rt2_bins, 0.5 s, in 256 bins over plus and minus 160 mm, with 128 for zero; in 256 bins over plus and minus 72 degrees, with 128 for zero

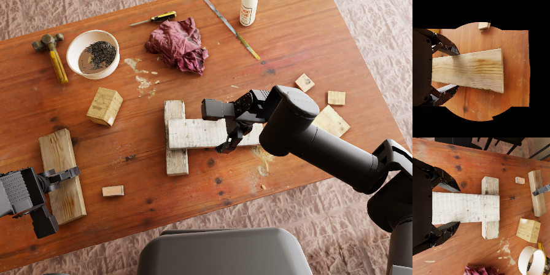R 413 12 24, -4 47 -88, 100 9 0, 90. L 282 475 10, 32 12 -94, -34 94 0, 86. Camera 146 -5 855, 29 5 -96, 1 -100 -5

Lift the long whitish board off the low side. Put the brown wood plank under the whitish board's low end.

0 128 136 151 126 128 127 141 128 126 155 128 128 128 149
